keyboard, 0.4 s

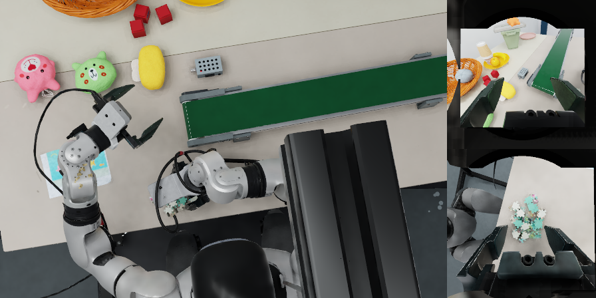R -90 1194 98, -34 93 -16, -42 0 91, 65. L -154 1053 254, 69 34 64, 65 10 -75, 82. Camera 1240, 0 99 16, 100 0 0

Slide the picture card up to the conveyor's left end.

L> a55 f40 s26 k14 q1 j14 x6
